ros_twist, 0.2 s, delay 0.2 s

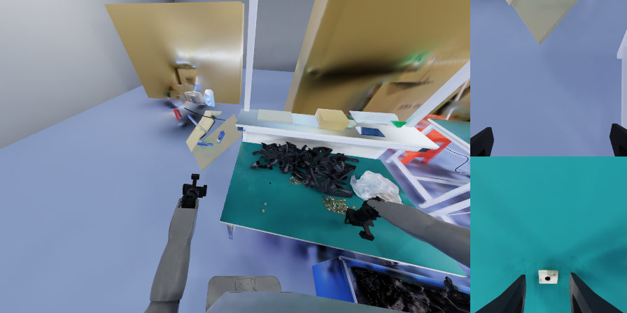R 397 -580 23, -2 -1 -100, 29 96 -2, 33. L 595 305 83, 78 11 -62, 1 -99 -17, 89. Base. Camera 157 60 817, 69 0 -72, 0 -100 0

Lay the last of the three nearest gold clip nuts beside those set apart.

right_twist: {linear: {x: 0.052, y: 0.000, z: 0.033}, angular: {x: 0.01, y: -0.10, z: -0.02}}
right_gripper: {position: 0.034}
left_twist: {linear: {x: 0.000, y: 0.000, z: 0.000}, angular: {x: 0.00, y: 0.00, z: 0.00}}
left_gripper: {position: 0.089}
cmd_vel: {linear: {x: 0.000, y: 0.000}, angular: {z: 0.00}}
